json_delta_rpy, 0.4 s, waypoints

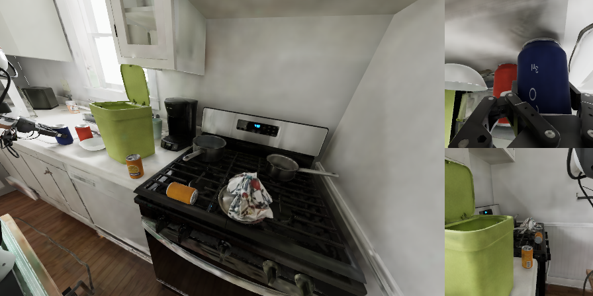R 383 576 60, 80 -15 -58, 18 98 -1, 66. Camera 139 -589 438, 82 37 -44, 46 -88 10

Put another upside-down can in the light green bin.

{"arm": {"position": {"x": -14.4, "y": -15.7, "z": 40.8}, "rotation": {"roll": 1.2, "pitch": 1.7, "yaw": -1.2}, "grip": 0.29}}
